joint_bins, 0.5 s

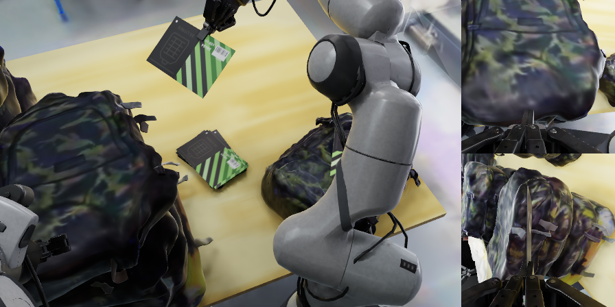R joints -66 43 43 -65 25 74 -24, 579 -472 532, 5 84 -54, 1 -54 -84, 2. L joints -16 -53 2 -155 -21 125 23, 356 96 551, 32 -41 -85, -52 -83 21, 0. Camera -77 119 1252, 41 -43 -81, -72 -69 0

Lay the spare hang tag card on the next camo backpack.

125 99 134 87 144 150 128 0 128 128 128 128 128 128 128 0
